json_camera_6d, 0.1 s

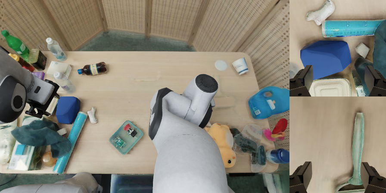R 171 84 803, -4 38 92, 16 92 -37, 60. L -368 33 672, -1 37 93, -31 88 -36, 63. Camera 884, 0 -36 -93
{"right": {"position": [0.171, 0.084, 0.803], "rotation": [0.987, -0.131, 0.093, 0.156, 0.916, -0.371], "gripper": 0.060}, "left": {"position": [-0.368, 0.033, 0.672], "rotation": [0.951, 0.290, -0.111, -0.310, 0.881, -0.358], "gripper": 0.063}}

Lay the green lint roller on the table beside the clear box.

{"right": {"position": [0.187, 0.038, 0.766], "rotation": [0.992, -0.116, 0.043, 0.124, 0.926, -0.356], "gripper": 0.060}, "left": {"position": [-0.368, 0.033, 0.672], "rotation": [0.950, 0.290, -0.111, -0.311, 0.881, -0.357], "gripper": 0.063}}
